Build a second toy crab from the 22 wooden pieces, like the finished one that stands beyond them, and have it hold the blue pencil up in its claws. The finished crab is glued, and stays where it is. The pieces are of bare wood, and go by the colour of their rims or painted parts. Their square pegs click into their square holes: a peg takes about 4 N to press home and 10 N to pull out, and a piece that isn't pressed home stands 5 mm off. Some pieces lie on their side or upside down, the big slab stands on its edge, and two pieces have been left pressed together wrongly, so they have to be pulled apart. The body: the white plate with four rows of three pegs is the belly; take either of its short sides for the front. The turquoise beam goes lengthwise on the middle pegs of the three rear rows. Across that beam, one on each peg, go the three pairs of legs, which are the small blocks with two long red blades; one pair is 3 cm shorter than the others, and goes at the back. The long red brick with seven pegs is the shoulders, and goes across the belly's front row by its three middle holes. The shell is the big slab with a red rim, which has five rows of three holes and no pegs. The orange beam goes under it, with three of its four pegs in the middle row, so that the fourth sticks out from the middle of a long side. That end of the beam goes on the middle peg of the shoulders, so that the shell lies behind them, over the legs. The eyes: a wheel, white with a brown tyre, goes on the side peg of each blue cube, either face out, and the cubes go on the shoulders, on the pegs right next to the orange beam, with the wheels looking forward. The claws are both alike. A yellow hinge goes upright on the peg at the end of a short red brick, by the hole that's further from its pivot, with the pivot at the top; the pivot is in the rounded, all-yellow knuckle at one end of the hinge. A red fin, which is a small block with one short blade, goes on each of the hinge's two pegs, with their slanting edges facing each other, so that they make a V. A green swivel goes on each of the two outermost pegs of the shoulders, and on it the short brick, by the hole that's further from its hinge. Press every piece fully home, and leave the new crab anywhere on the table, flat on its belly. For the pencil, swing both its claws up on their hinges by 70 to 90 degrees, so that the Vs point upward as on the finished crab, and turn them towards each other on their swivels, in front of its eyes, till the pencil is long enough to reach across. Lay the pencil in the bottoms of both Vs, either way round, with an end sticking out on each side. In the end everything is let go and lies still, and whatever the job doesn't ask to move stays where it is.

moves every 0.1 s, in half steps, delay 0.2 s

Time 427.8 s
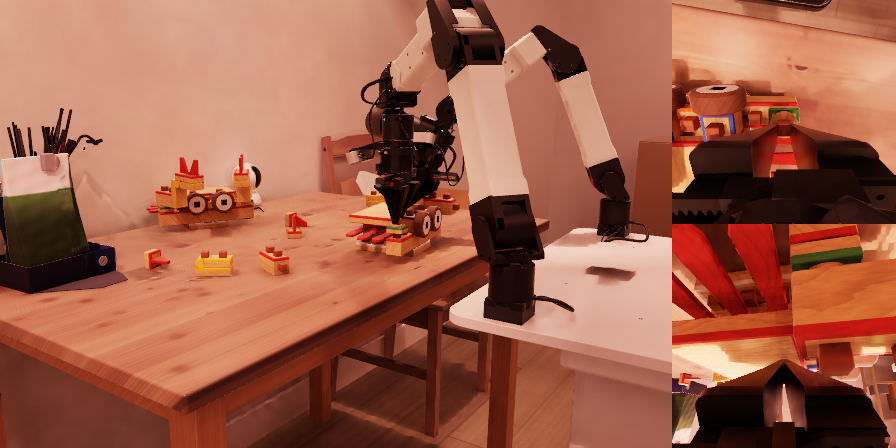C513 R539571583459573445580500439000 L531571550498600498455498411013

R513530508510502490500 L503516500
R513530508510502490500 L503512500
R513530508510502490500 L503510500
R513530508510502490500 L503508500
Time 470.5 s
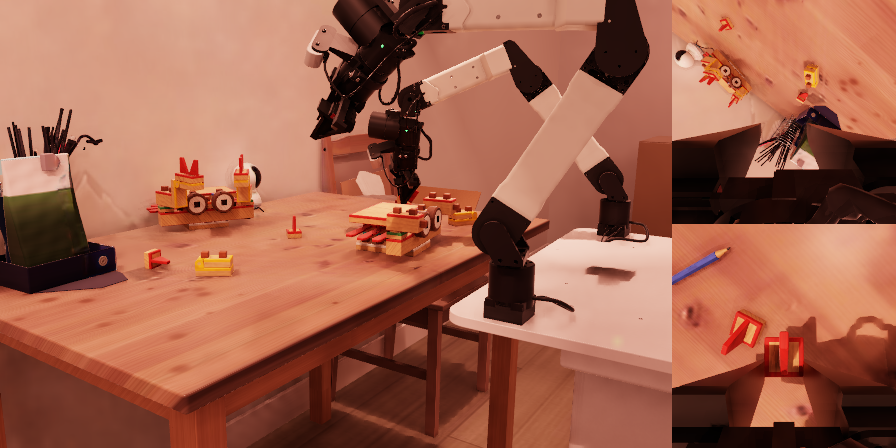C513 R545574634502595532513532406031 L495525505443564551483552416045

R562490504497490475490
R571488503496488471490
R560486504497490475490
R561488503496490474490
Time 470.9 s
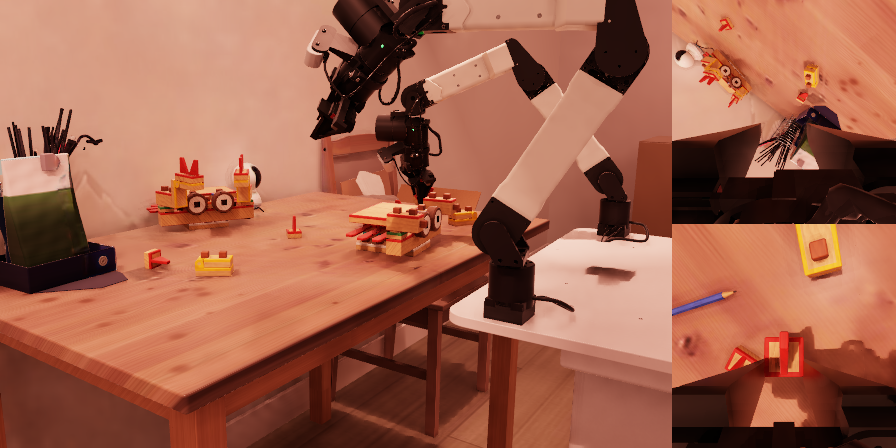C513 R557573635517594530524526406031 L495525505443564551483552416045

R571488503493488470490
R561488503494490475490
R554488503494490477490
R550488501492490479490
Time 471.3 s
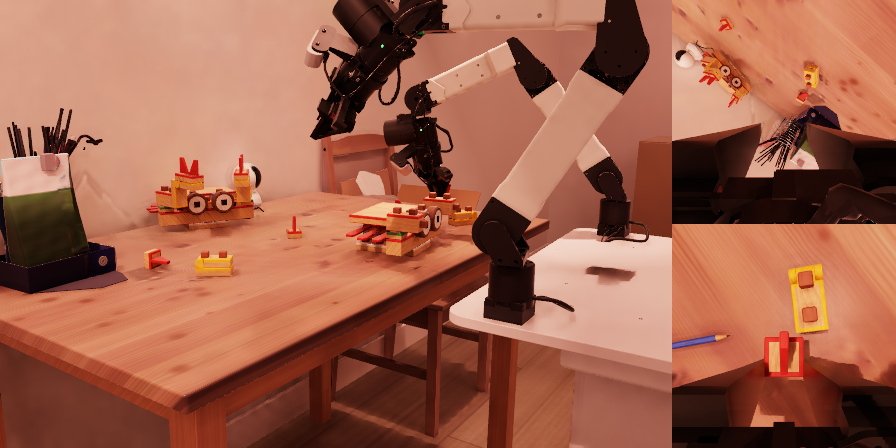C513 R566572636530591528532518407031 L495525505443564551483552416045

R553488501492492479490
R544488500494492482490
R536492499497494485490
R529498499497494490490
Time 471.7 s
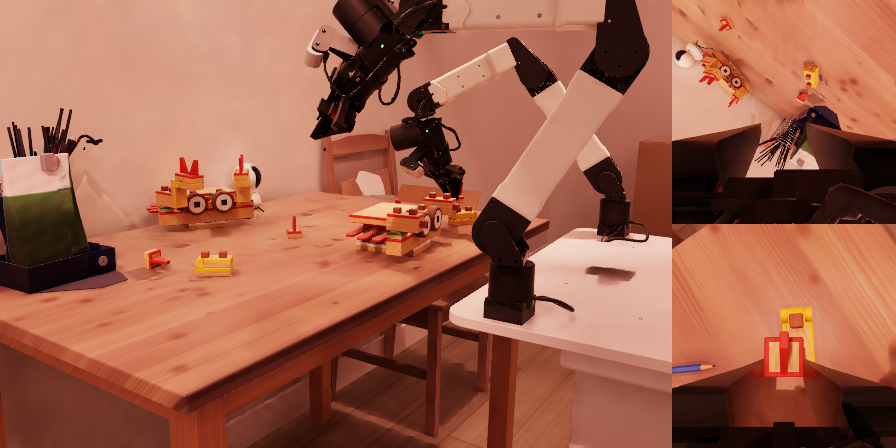C513 R574571636539588525538509408031 L495525505443564551483552416045

R526498501497496492490
R520498503497496492490
R517498503498496494490
R520500500499496491490
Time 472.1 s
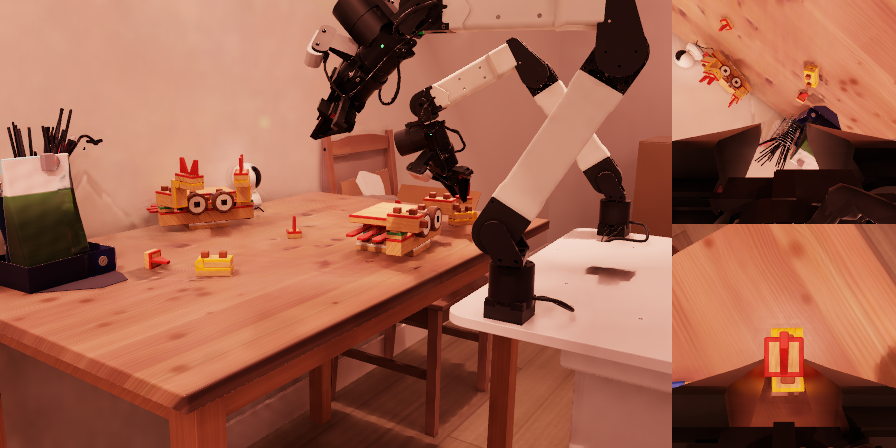C513 R579572637544586524542504409031 L495525505443564551483552416045

R520500500499498491490
R514496499
R512496499
R509494499
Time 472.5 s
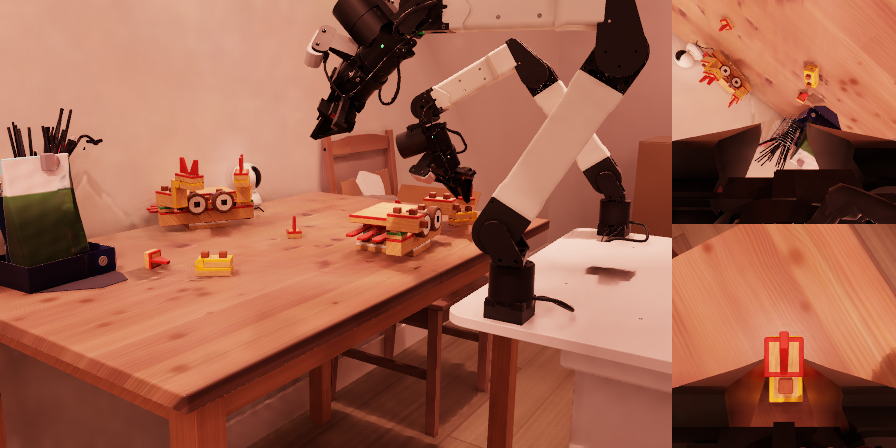C513 R581573637546585524543502410031 L495525505443564551483552416045

R509494499
R509494499
R509494499
R506496498
R504496499
hold
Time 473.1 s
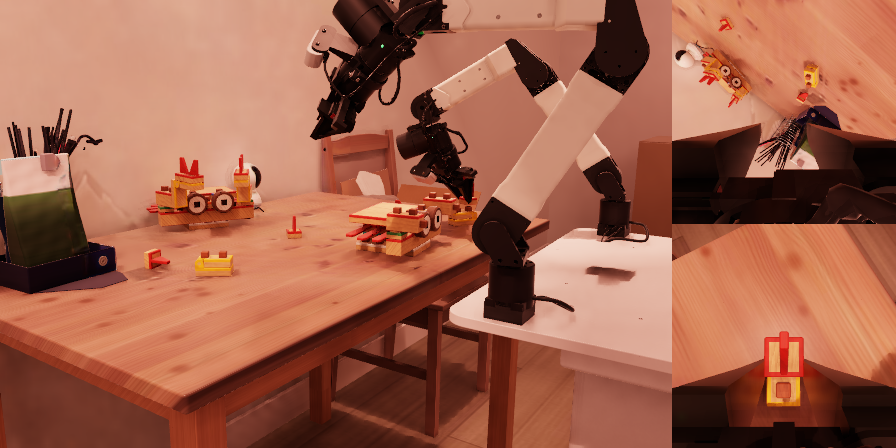C513 R582573637548585524543501410031 L495525505443564551483552416045

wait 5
R500502503
R501506504
R501508504
R498510501
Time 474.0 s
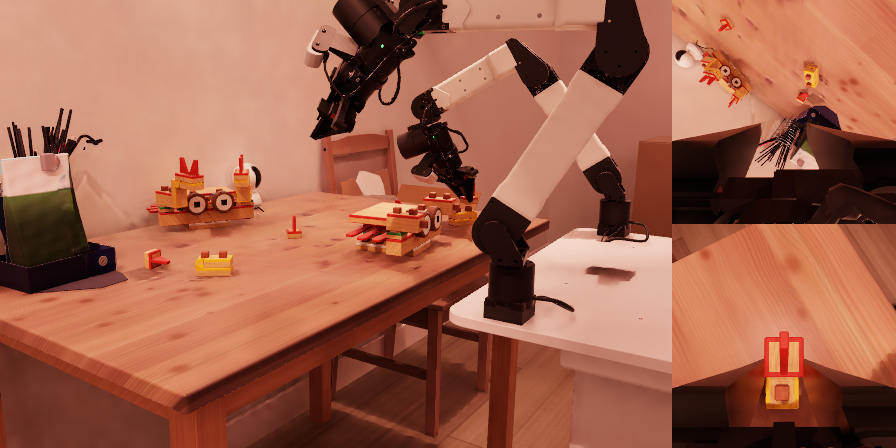C513 R582572637548584524543501410031 L495525505443564551483552416045

R497510500
R497508500
R496508501
R496508501
